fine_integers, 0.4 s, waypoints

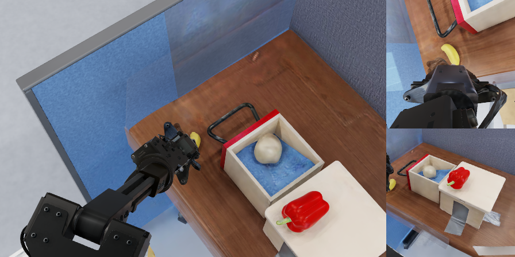R 193 172 74, 26 39 -89, -23 -86 -45, 34. Camera 20 -152 878, 24 38 -89, 84 -54 0
19279,17169,7359,-26606,4008,-2791,3414

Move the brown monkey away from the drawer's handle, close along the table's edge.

19913,20819,6611,-26281,6694,-3555,2750
